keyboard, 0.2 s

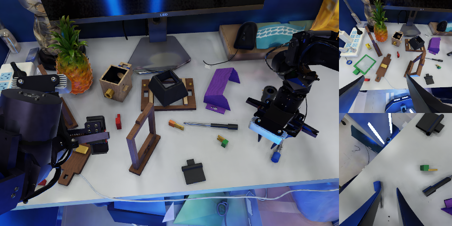R 242 562 341, -21 91 -35, -76 7 65, 31. L -182 394 263, -7 66 75, 99 -1 11, 88. Camera 607, 0 80 61, 100 0 0

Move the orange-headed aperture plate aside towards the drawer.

R> a22 w7 i2 e7 l3
